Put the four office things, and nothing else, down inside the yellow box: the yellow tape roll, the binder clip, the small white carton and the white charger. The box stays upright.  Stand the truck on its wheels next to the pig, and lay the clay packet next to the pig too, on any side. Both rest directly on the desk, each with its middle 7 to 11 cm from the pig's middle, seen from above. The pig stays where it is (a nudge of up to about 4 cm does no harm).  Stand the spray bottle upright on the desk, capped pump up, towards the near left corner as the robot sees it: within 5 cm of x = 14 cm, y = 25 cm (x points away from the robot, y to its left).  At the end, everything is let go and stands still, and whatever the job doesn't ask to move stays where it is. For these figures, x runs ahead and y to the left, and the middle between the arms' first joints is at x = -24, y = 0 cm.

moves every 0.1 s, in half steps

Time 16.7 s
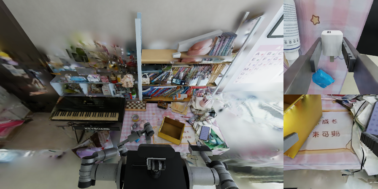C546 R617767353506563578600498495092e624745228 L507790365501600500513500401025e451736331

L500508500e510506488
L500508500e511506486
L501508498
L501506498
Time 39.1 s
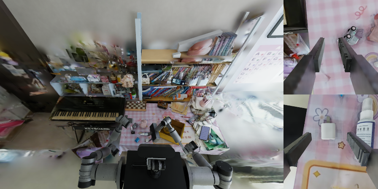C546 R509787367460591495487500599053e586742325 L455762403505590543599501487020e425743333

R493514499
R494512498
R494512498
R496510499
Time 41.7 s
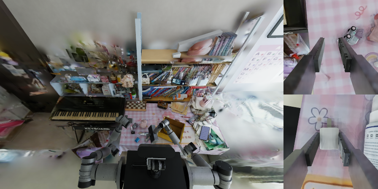C546 R505794367460591495487500599026e584743322 L455762403505590543599501487020e425743333

R498500499500500500484
R500500500498500499484
R500500500498500499484
R500484500
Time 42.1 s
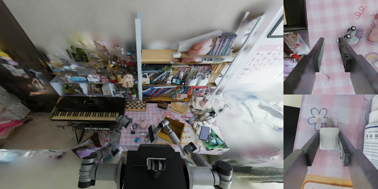C546 R505794366460591494487500599025e584743323 L455762403505590543599501487020e425743333

R500466500
R502442501500514500490
R505422504500526500490
R526416509500528500490
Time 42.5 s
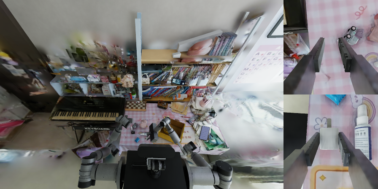C546 R507780367459591499500501600025e584742324 L455762403505590543599501487020e425743333

R547416512500530500490
R563424518500530500490
R572430520500528500490
R576434521500530500490
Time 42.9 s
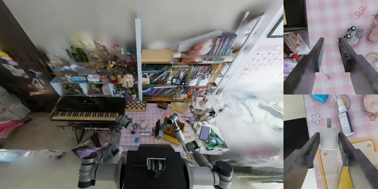C546 R520764370460591508522501597025e588740328 L455762403505590543599501487020e425743333

R579436520501530498490
R573446518501530498490
R564452519500530500490
R535474511500516500490
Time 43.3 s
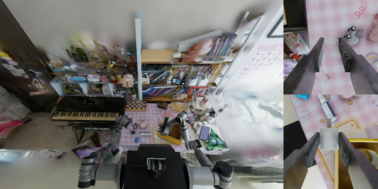C546 R535753375463591517543500590025e593737331 L455762403505590543599501487020e425743333

R507494504e493500499
Re490500497
hold
hold
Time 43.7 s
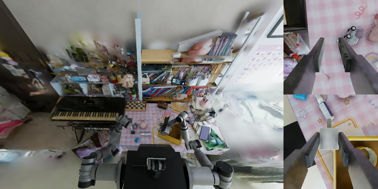C546 R536752375463591518544500590025e593738330 L455762403505590543599501487020e425743333

hold
R515512507497500500490e511506496
R555548527496498502490e548524482
R608586544e590542462
R651610546499502502490e612548445
